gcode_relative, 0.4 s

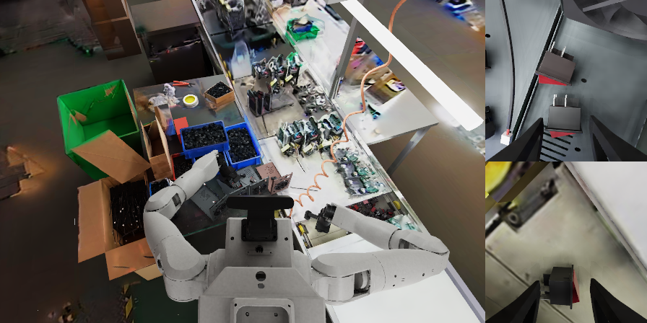R 380 -350 -13, 2 5 -100, 94 -34 0, 46. L 614 130 31, -24 -37 -90, -76 64 -6, 43. Camera -175 23 1475, 55 3 -84, 3 -100 -2

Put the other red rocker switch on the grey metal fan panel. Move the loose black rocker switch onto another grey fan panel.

T1 G91 G1 X-0.9 Y0.0 Z-1.9 A-0.2 B0.1 C0.2 S0.0
T2 G91 G1 X-0.6 Y-0.2 Z-2.4 A0.0 B0.0 C0.1 S0.0
